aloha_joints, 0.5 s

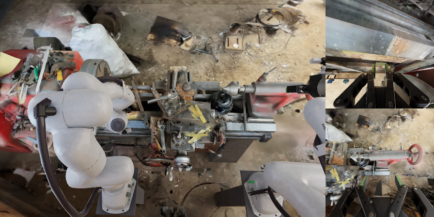R joints -3 -63 -6 -159 -3 126 -6, 353 -436 404, 51 -1 -86, 1 -100 2, 88. L joints 7 7 -2 -155 154 157 13, 415 426 34, 59 21 -78, -34 94 0, 34. Camera -117 126 1129, 45 3 -89, 3 -100 -2
[0.126, 0.127, -0.043, -2.713, 2.690, 2.741, 0.226, 0.39, -0.046, -1.106, -0.110, -2.779, -0.060, 2.195, -0.100, 1.00]

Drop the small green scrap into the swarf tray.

[0.111, 0.121, -0.049, -2.698, 2.652, 2.781, 0.245, 0.00, -0.046, -1.106, -0.110, -2.779, -0.060, 2.195, -0.100, 1.00]
